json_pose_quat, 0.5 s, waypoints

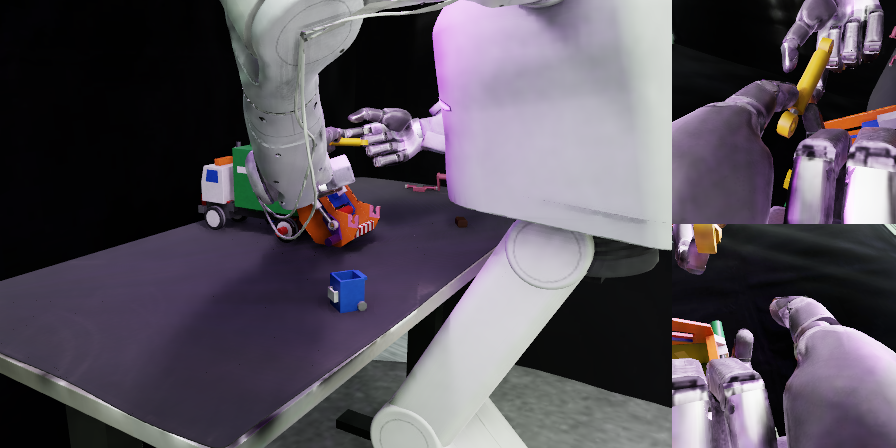R 379 -11 218, 21 95 23, -74 0 67, 26, tips -39 -77 199, -35 -109 197, -18 -75 99, 1 -78 91, 19 -87 80. L 354 66 200, -14 -95 26, 62 -29 -73, 11, tips -39 86 193, -38 104 193, -17 75 101, 3 76 93, 21 82 84. Camera -227 922 338, 54 -80 -26, -83 -56 0
{"right": {"position": [0.379, -0.011, 0.218], "rotation": [0.386, -0.181, 0.595, 0.682], "gripper": 0.026, "thumb": [-0.039, -0.077, 0.199], "index": [-0.035, -0.109, 0.197], "middle": [-0.018, -0.075, 0.099], "ring": [0.001, -0.078, 0.091], "little": [0.019, -0.087, 0.080]}, "left": {"position": [0.354, 0.066, 0.200], "rotation": [0.222, 0.252, 0.552, -0.763], "gripper": 0.011, "thumb": [-0.039, 0.086, 0.193], "index": [-0.038, 0.104, 0.193], "middle": [-0.017, 0.075, 0.101], "ring": [0.003, 0.076, 0.093], "little": [0.021, 0.082, 0.084]}}

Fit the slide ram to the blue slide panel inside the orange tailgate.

{"right": {"position": [0.404, -0.009, 0.236], "rotation": [0.446, -0.182, 0.590, 0.648], "gripper": 0.029}, "left": {"position": [0.363, 0.072, 0.205], "rotation": [0.264, 0.183, 0.555, -0.767], "gripper": 0.000}}
